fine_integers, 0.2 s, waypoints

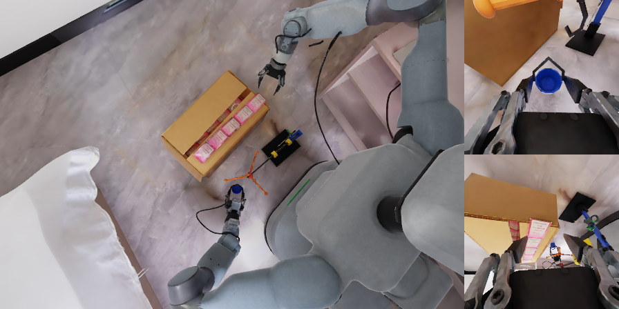R 454 -247 281, -15 51 -85, -96 -26 1, 75. L 257 177 102, 44 -69 -57, -86 -51 -5, 58. Camera 289 177 1285, 9 -10 -99, -75 -66 0
45413,-24665,28147,-21745,16649,6312,7501,25742,17654,10223,21248,-12545,11467,5768

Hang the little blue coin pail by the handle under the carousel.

45353,-24739,28207,-21770,16656,6302,7632,25759,16476,10314,21086,-12094,11806,1754
